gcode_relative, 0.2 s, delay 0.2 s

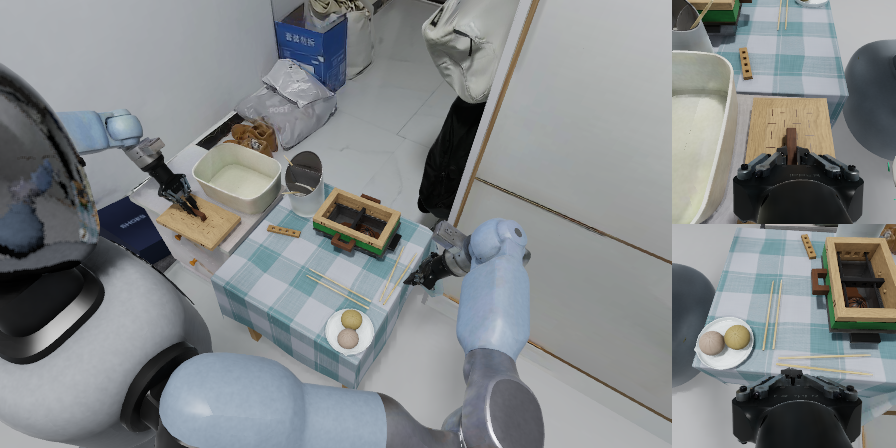R 511 -259 113, -4 50 -87, 100 8 0, 1. L 434 382 68, 1 -57 -82, -100 -3 1, 14. Camera -26 -387 1001, 53 33 -78, 52 -86 0

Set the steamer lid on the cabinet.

T1 G91 G1 X0.0 Y0.0 Z0.0 A0.0 B0.0 C0.0 S2.0
T2 G91 G1 X0.9 Y-0.1 Z-4.2 A0.0 B0.0 C0.0 S0.0
